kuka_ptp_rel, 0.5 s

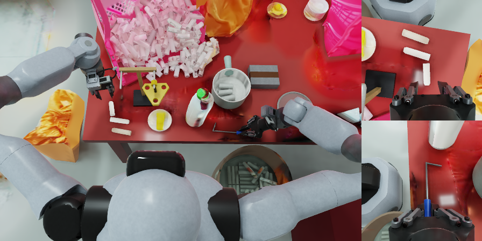R joints 43 20 -115 94 42 5 -45, 365 -298 14, 4 53 -85, 100 -8 -1, 14. L joints 132 43 -81 -90 4 -39 58, 476 256 115, -6 -1 -100, -19 98 0, 42. Camera -39 -33 1208, 36 -1 -93, 0 -100 1

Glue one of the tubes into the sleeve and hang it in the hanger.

R: PTP_REL {A1 10.67, A2 1.48, A3 5.55, A4 6.47, A5 -15.82, A6 -5.51, A7 -8.60}
R: GRIP(0.0)
L: GRIP(41.6)
